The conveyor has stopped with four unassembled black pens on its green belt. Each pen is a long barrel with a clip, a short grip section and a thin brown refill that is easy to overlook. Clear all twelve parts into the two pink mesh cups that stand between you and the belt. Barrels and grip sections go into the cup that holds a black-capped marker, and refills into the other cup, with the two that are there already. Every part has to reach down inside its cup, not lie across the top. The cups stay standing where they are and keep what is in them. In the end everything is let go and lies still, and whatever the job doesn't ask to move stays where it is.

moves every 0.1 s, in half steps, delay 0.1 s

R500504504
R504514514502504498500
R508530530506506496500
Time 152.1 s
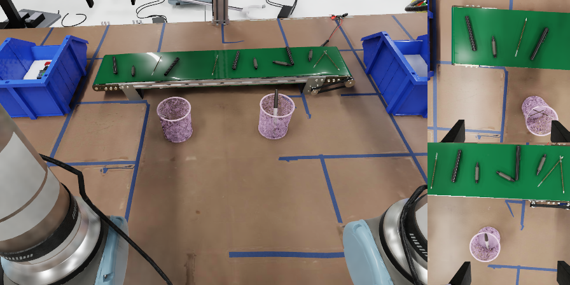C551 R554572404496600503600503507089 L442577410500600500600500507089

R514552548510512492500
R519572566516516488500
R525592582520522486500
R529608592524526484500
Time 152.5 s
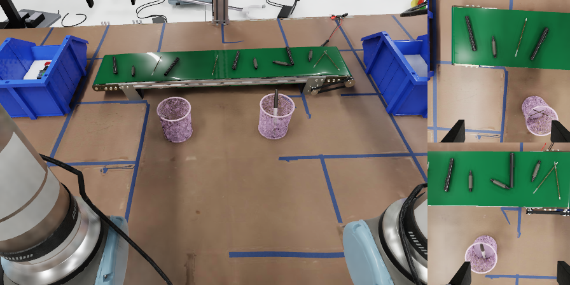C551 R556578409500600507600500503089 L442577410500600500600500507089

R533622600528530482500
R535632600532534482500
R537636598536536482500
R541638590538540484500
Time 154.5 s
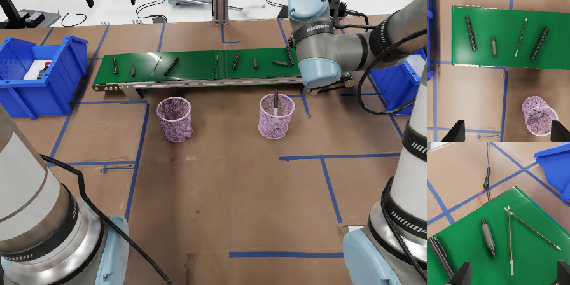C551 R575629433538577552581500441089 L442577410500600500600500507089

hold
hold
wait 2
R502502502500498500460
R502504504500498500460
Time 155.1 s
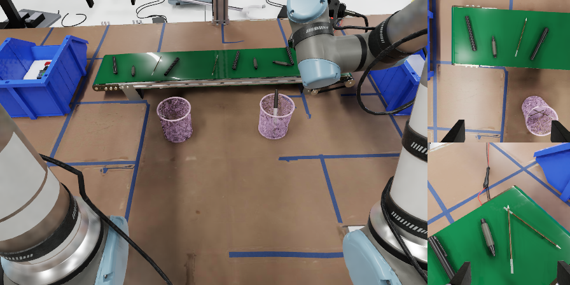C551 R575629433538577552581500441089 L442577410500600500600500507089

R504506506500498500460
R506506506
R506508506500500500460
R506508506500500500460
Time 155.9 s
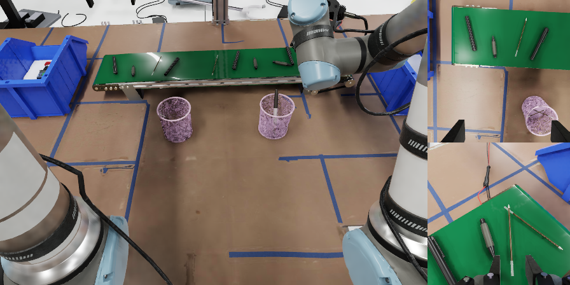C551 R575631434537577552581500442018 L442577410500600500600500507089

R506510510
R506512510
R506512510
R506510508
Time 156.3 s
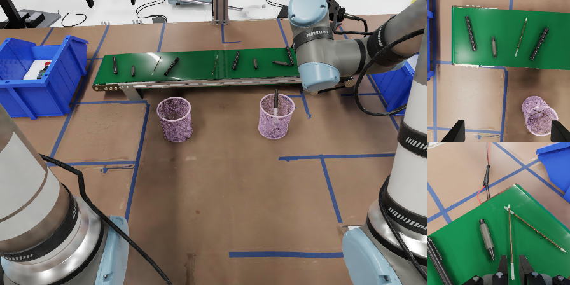C551 R576632435538577552581500442015 L442577410500600500600500507089

R506510506
R504508506
R504508504
R502506504
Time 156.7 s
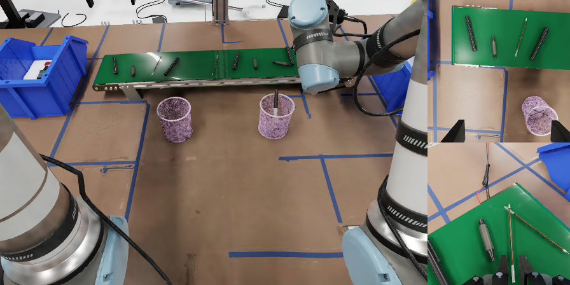C551 R576634435538577552581500442015 L442577410500600500600500507089

R502506502
R502506502
R502506502
R502506502
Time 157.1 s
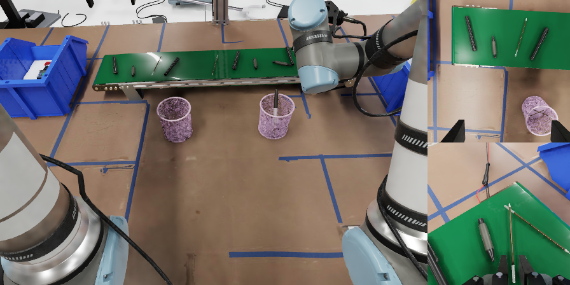C551 R577635435538577552581500442015 L442577410500600500600500507089

R502506502
R502508500
R502508500
R500500500
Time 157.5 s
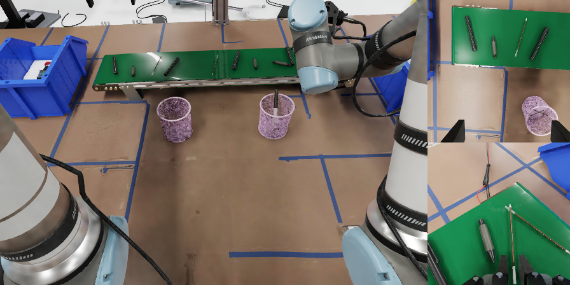C551 R577635436538576552581500442015 L442577410500600500600500507089

hold
hold
R500498498
hold
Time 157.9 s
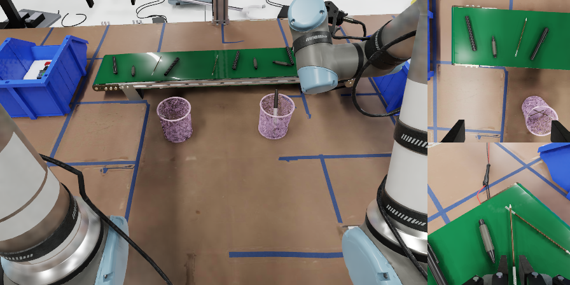C551 R577635436538576552581500442015 L442577410500600500600500507089

R500500500
hold
R500502500502500500486
R500500500502500500486
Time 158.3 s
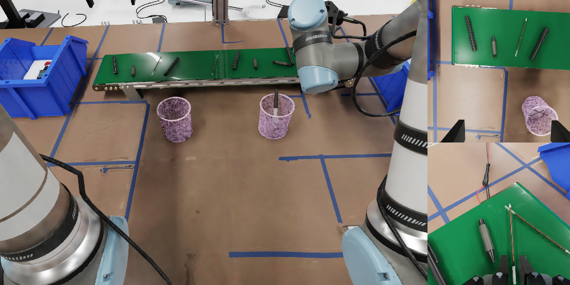C551 R577635436538577552581500442015 L442577410500600500600500507089

R500500500502500500486
hold
R500486500500500500494
R500470500
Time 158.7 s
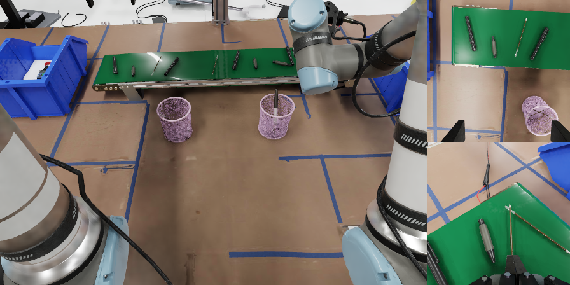C551 R577635436538576553581500442001 L442577410500600500600500507089

R484442490486502510500
R466414482474506522500
R438404471462508532499
R418402457456510538499
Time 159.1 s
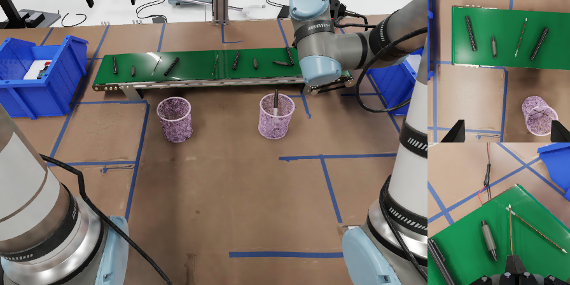C551 R575630435535580548581500441002 L442577410500600500600500507089

R432424463464508530499
R450446470474506522499
R470466480486504512499
R484480490492502506499
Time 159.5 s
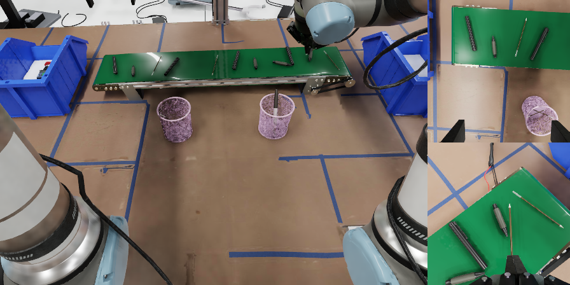C551 R566621430525591533579501438001 L442577410500600500600500507089

R492486496
R496490498
R498492500
R500496500
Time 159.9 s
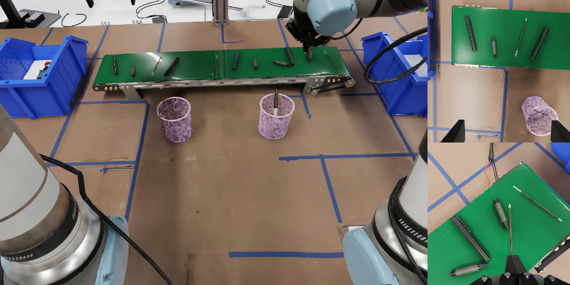C551 R565619430524592532578501438001 L442577410500600500600500507089

hold
hold
R484502500500500502499
R434502497498500510499
R362502487492500518499
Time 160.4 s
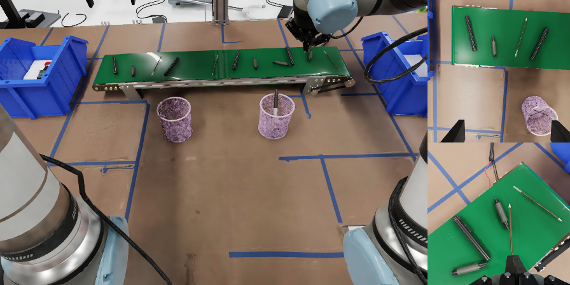C551 R564618430523592532578502438001 L442577410500600500600500507089

R278502468484500528499
R201500437476502536499
R247500440478502530499
R209494405472502532499
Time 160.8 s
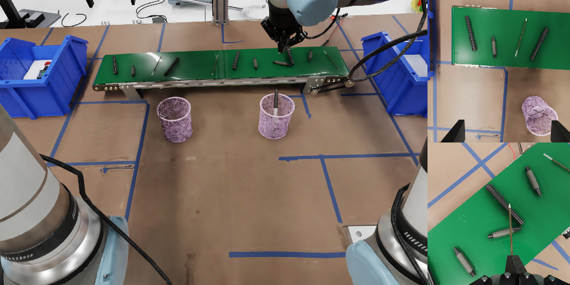C551 R537618426512596526578508437001 L442577410500600500600500507089

R287496422478502522499
R247490382470504524499
R309492404476504518499
R271486362468506518499
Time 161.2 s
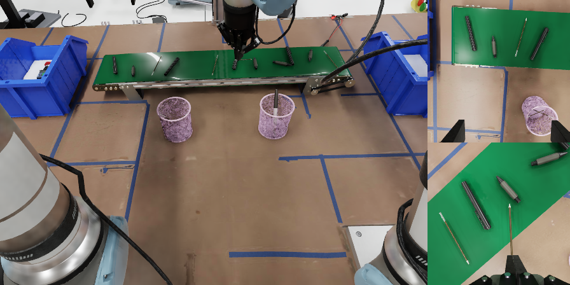C551 R508617415502599516576509436001 L442577410500600500600500507089

R327488390476504514499
R299482354470506512499
R294478332466508510499
R337482360472506508499
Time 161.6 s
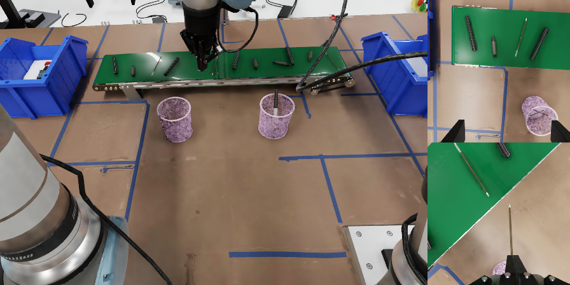C551 R487615402496600506574507433001 L442577410500600500600500507089

R351482357474506506499
R389486385480504502499
R423492419486504502499
R454496448490502500499
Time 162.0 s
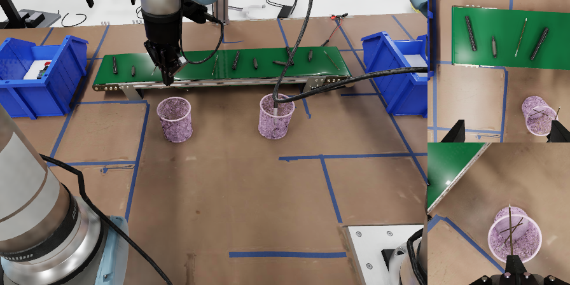C551 R468612385493600496572502431001 L442577410500600500600500507089

R476500472494502500499
R488504486
R494504494
R498506496
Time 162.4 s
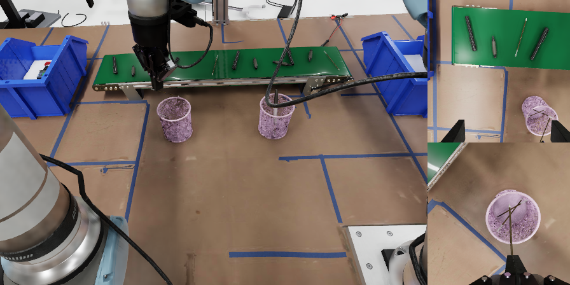C551 R464611380492599493572500430001 L442577410500600500600500507089

R500506498
R500504500
hold
hold
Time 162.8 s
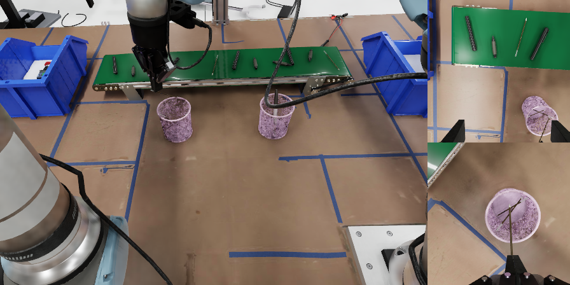C551 R464611380493599492572500430001 L442577410500600500600500507089

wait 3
R502510504496500504499
R504522508492500508499
R506532510488500512499
R506536510486500512499
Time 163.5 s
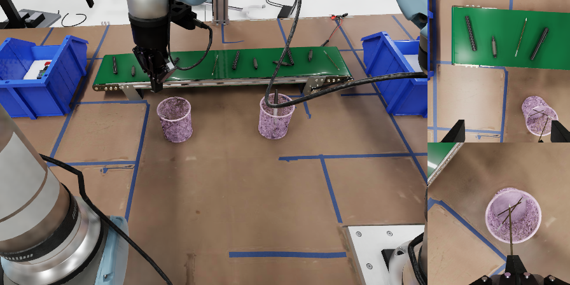C551 R464612380491599491572500430001 L442577410500600500600500507089

R508540510486500514499
R508542510484500514499
R508544510484500516499
R508542510484500514499
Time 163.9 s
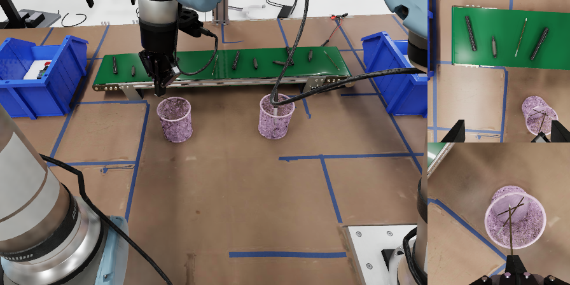C551 R465618382485598484572500430001 L442577410500600500600500507089

R508542508486500514499
R508544508486500512499
R508546508488500512499
R508542508490500510499
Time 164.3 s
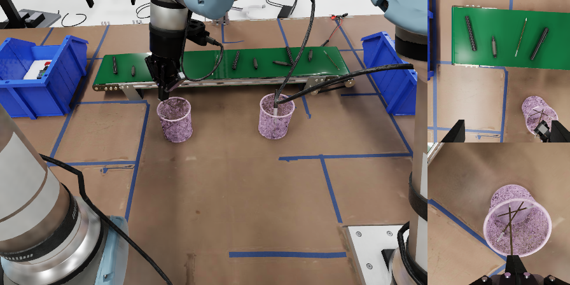C551 R466622383480596479572500430001 L442577410500600500600500507089

R506544506492500508499
R504544504494500506499
R502542502
R502532500498500502514
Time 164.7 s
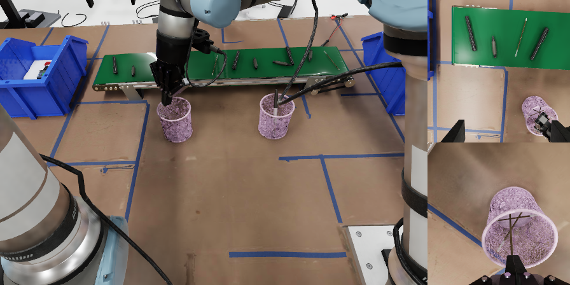C551 R466627383477594476572500430001 L442577410500600500600500507089

R502522500500500500507
R502512500500500500507
R502506500500500500507
R502480500
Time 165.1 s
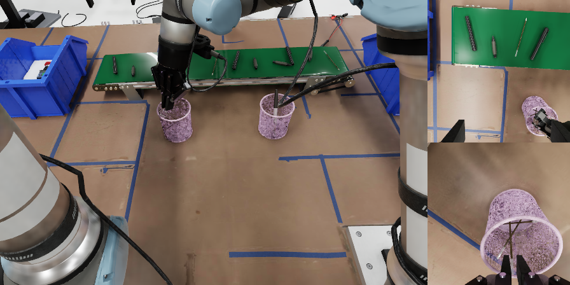C551 R466630383476594475572500430011 L442577410500600500600500507089

R500454500
R512434504512490496509
R522416512526480494509
R546416520538470490509
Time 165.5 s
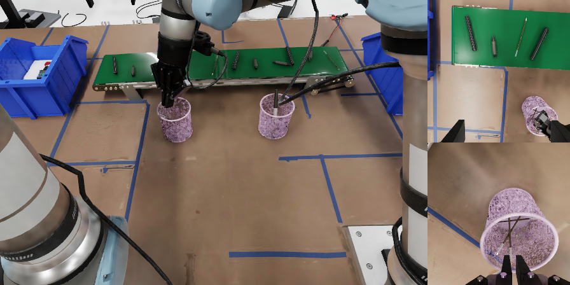C551 R467627384477594476573500431008 L442577410500600500600500507089

R566418525546462488509
R578426529550458486500
R584432531552456486500
R564448523540466488500
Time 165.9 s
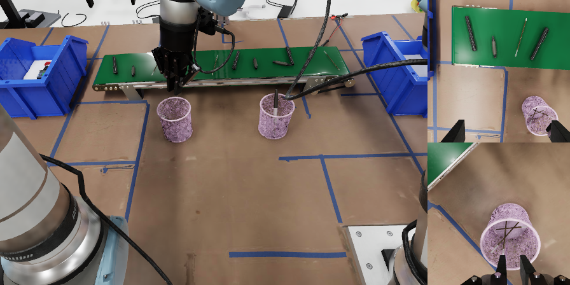C551 R474617387484598490582507443017 L442577410500600500600500507089

R544464516528478492500
R524478508516488496500
R512486504508494498500
R504492502
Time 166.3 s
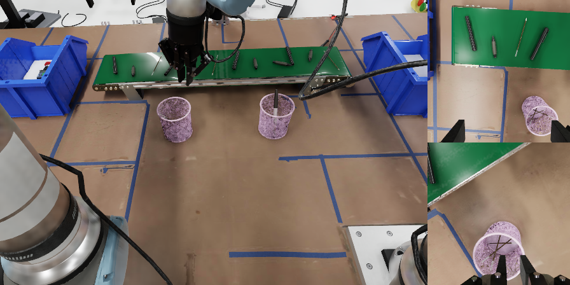C551 R480613389489599502588511454017 L442577410500600500600500507089

R502494500
R500496500
hold
hold
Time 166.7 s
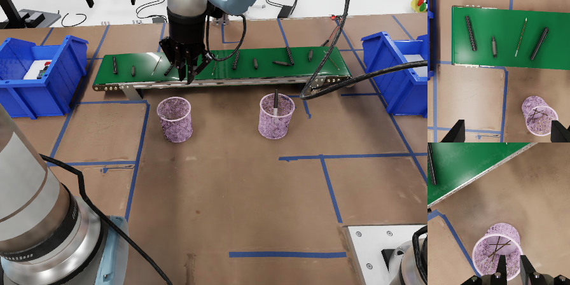C551 R481612389489599503589511455017 L442577410500600500600500507089

hold
R502502504
R514508518502498504500
R532516542504494506500
R559526567510490508500
R585536595514484512500
R615544615520480512500
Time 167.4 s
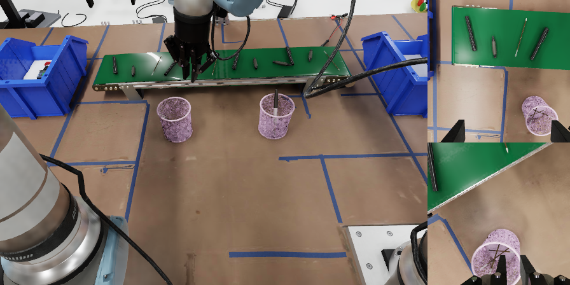C551 R484613393487599505589514457017 L442577410500600500600500507089

R643550633526476514500
R671554640532472512500
R697554642538470510500
R721554638542468508500
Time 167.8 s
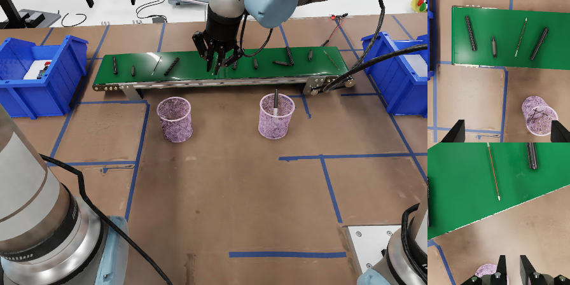C551 R499619408481597513592523468017 L442577410500600500600500507089

R677540602534476504500
R689538594538476500500
R703534582542474496500
R727532576548472490500
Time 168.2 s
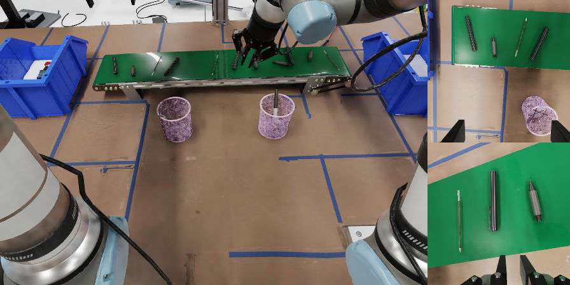C551 R525625424476593527595529485017 L442577410500600500600500507089

R747528564552470486500
R752524548552470480500
R748516530552472474500
R734510514548474470500
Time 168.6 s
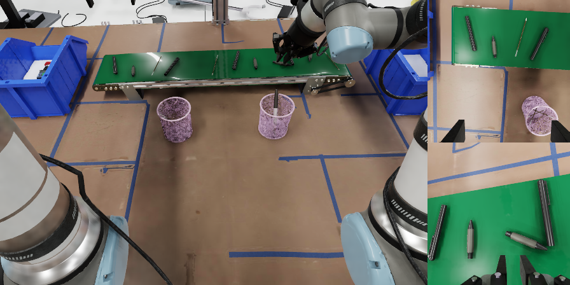C551 R551628431477588541597526500017 L442577410500600500600500507089

R714506500544478468500
R688502490540480468500
R658498483534484470500
R626496481526488474500
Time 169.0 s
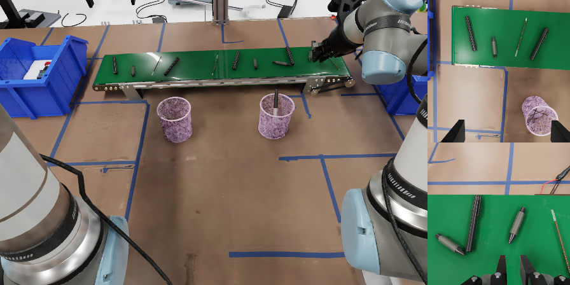C551 R577629432482581556598512514017 L442577410500600500600500507089

R592496483518492480500
R558498489512494488500
R534500494506496492500
R518500496
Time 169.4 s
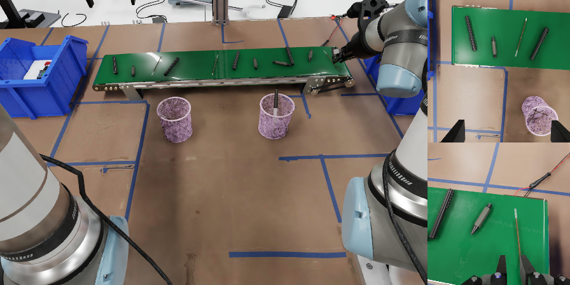C551 R589629430487577562598501519017 L442577410500600500600500507089

R510500498
R506500500
hold
hold
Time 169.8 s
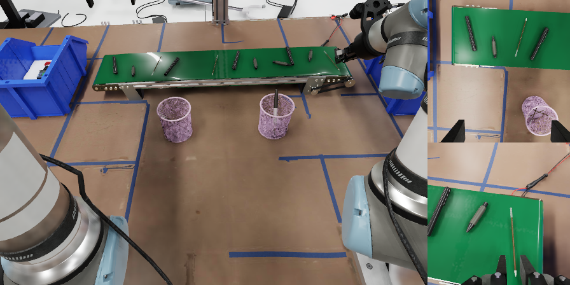C551 R591629430488577563598500520017 L442577410500600500600500507089

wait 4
R500506502
R502510506500496502500
R502514508
R504516510
R502518512
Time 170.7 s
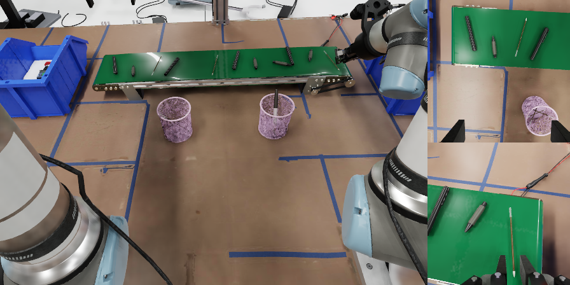C551 R591629430487577562598500521017 L442577410500600500600500507089

R502518512
R500516510
R498516510
R498516508
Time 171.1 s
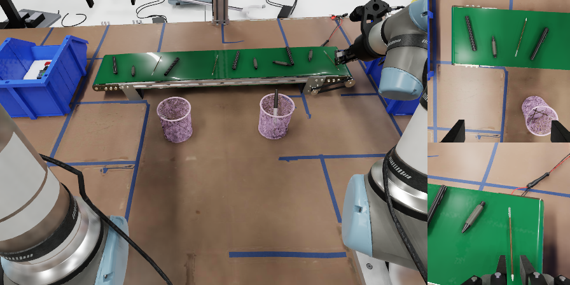C551 R592631432486577562598501521017 L442577410500600500600500507089

R496514508
R498512506
R498512504
R498510502
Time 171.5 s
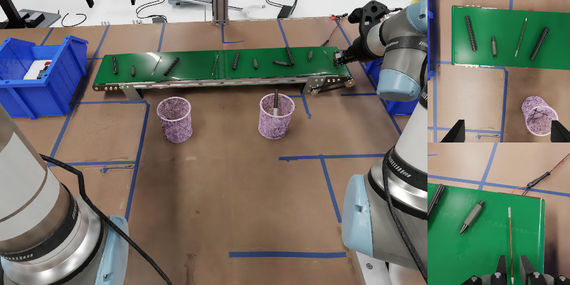C551 R592633433486577562598501521017 L442577410500600500600500507089

R498510500
R498508500
R498508500
R498508500
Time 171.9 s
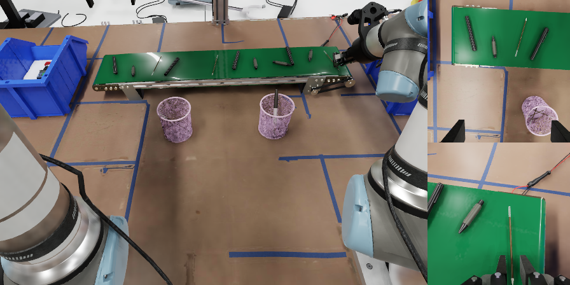C551 R592634433486577563598501521017 L442577410500600500600500507089

R498508498
R498508498
R498508498
R498510498
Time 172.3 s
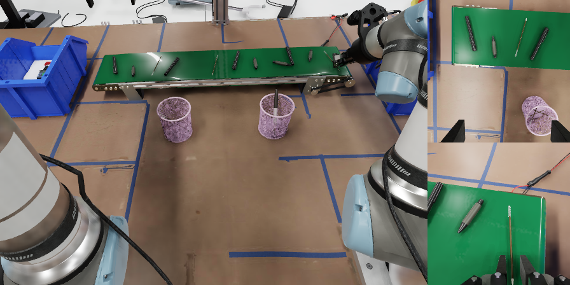C551 R592634433486577563598500521017 L442577410500600500600500507089

R498510498
R498510498
R498512498
R498512496
